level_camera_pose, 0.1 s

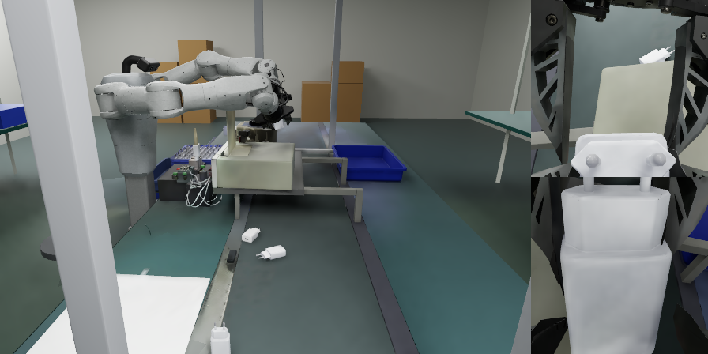R 57 280 1452, 28 61 75, 95 -30 -11, 59. L 47 254 1468, 14 64 -75, -97 25 4, 38. Camera 624, 0 32 95, 100 1 0
R514570613528561575595470489059 L512563617514564425403525504038

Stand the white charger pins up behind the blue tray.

R512566608528561574595470489060 L512563617514564425403525503000
